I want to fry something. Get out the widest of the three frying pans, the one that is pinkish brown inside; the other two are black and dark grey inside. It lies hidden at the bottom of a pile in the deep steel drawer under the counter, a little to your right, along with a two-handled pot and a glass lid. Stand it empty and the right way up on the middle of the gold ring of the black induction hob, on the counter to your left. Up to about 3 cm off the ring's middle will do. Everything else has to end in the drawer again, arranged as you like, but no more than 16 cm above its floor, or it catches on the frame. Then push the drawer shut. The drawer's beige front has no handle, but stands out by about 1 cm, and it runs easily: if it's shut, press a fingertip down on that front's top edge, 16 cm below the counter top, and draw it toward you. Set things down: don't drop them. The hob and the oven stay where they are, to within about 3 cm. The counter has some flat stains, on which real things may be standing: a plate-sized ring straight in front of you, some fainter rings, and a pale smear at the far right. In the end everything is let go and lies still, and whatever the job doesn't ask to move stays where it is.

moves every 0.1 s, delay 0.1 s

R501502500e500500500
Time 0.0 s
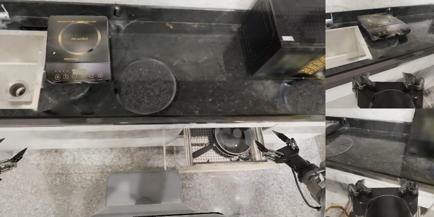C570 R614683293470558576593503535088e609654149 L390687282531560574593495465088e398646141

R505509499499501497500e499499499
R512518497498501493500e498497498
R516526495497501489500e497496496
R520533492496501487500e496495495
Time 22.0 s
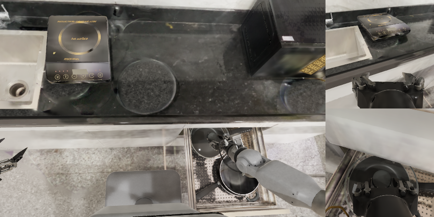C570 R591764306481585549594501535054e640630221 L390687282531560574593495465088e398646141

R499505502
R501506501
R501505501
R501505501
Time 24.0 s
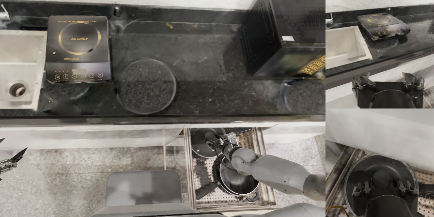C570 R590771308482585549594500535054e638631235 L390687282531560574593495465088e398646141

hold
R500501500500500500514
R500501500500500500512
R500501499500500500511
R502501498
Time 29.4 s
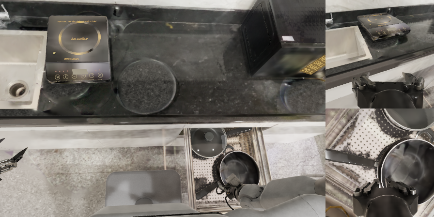C570 R610772242511599509576486563015e632612244 L390687282531560574593495465088e398646141

R501505501
R501505501
R501506500
R502506501
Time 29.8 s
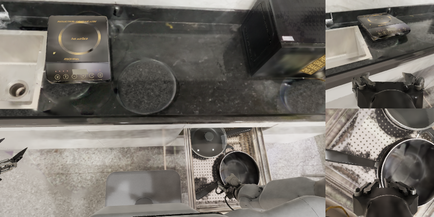C570 R610774242511599509576486563014e633614243 L390687282531560574593495465088e398646141

R501505501
R501505501
R501506501
R502506501
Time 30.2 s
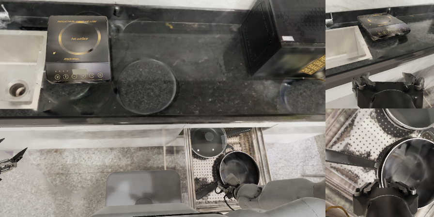C570 R610776242511599509576486563014e635616240 L390687282531560574593495465088e398646141

R502505501
R501505500
R501505500
R501505501
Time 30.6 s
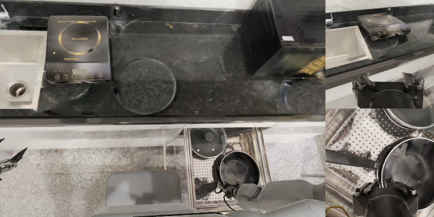C570 R611778242511599509576486563014e636618239 L390687282531560574593495465088e398646141

R502505501
R502506501
R502506501
R501505501
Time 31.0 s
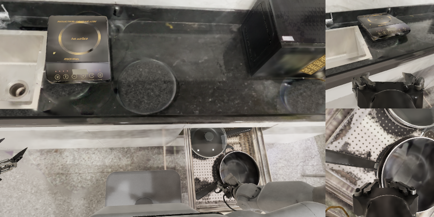C570 R611780242511599509576486563014e637620236 L390687282531560574593495465088e398646141

R501505501
R502505500
R502505500
R502505500
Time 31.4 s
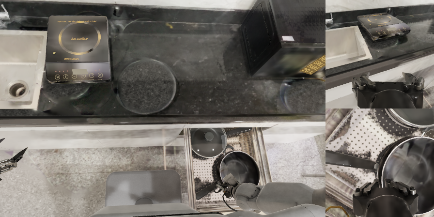C570 R611781243511599509576485563014e638622233 L390687282531560574593495465088e398646141

R501506500
R501506500
R501506499
R501505499
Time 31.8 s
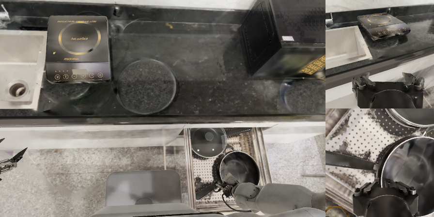C570 R611784244511599510576485563014e639625229 L390687282531560574593495465088e398646141

R501505498
R501505498
R501504498
R501502497
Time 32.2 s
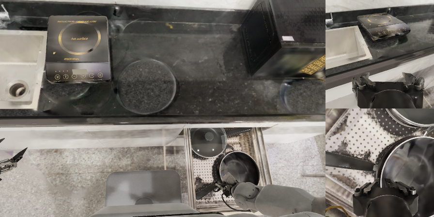C570 R611785244511599510576485563014e640627225 L390687282531560574593495465088e398646141

R500500500
hold
hold
hold
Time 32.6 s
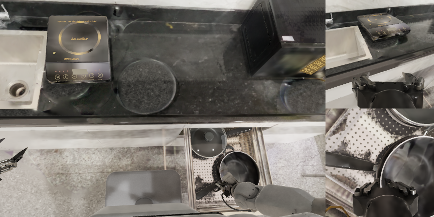C570 R611785244511599509576485563014e640628225 L390687282531560574593495465088e398646141

hold
R500500500500500500486
R500500500501500500486
R500500500501500500489
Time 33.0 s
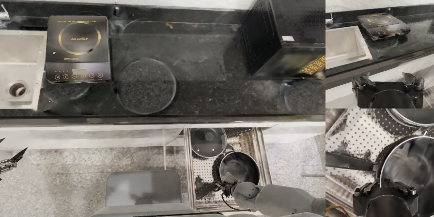C570 R612785244511599509576485563012e640628225 L390687282531560574593495465088e398646141

R500500499500500500489
R500500499500500500489
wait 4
R501500500502500497490
R501500501504500495490
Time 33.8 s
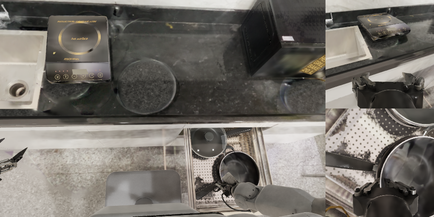C570 R612785244512599510576484563011e640629222 L390687282531560574593495465088e398646141

R500499501508501492490
R501498502510501489491
R495498505508507492493
R492498508505511495495e492528478
